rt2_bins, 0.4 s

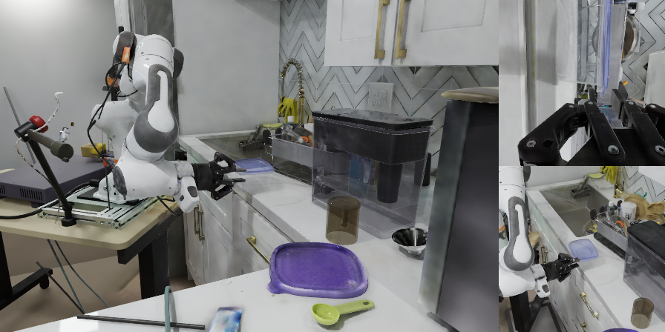R 539 -273 70, 63 76 -14, 10 11 99, 26. Camera 806 -1202 368, -24 93 -27, 97 25 0

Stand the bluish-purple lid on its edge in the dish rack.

0 128 127 128 128 128 128 254
